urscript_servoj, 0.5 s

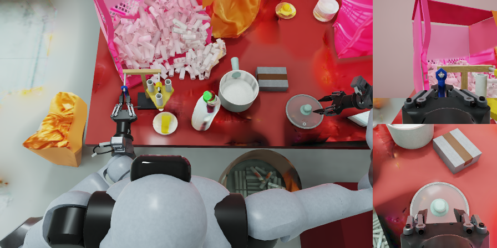R joints 3 18 -48 47 32 4 -78, 472 -576 87, 25 42 -87, 86 -51 1, 55. L joints 74 -50 6 -123 -22 -3 -51, 473 180 198, 100 3 -1, 3 -100 1, 14. Camera -39 -33 1208, 36 -1 -93, 0 -100 1
servoj([0.0564, 0.3194, -0.8340, 0.8200, 0.5648, 0.0687, -1.3680]) # right
rq_move(98) # right
servoj([1.2995, -0.8772, 0.0968, -2.1531, -0.3842, -0.0476, -0.8852]) # left
rq_move(216) # left

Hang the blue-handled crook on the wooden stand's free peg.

servoj([0.0477, 0.3259, -0.8353, 0.8186, 0.5666, 0.0693, -1.3570]) # right
rq_move(97) # right
servoj([1.2749, -0.8869, 0.0932, -2.1355, -0.3944, -0.0375, -0.8754]) # left
rq_move(142) # left
